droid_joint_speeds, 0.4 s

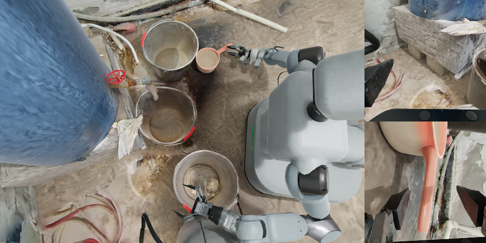R joints -95 64 49 45 -66 26 46, 191 -630 101, 92 -27 -29, 28 -8 96, 64. L joints 98 -62 -73 -134 -38 35 26, 422 331 544, 93 -26 -27, -27 -96 -2, 101. Camera 408 255 1516, 3 -24 -97, -99 -11 0

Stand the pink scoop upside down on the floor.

[0.22, -0.05, -0.07, -0.24, -0.04, 0.04, 0.04, 0.47, 0.00, 0.00, 0.00, 0.00, 0.00, 0.00, 0.00, 0.00]
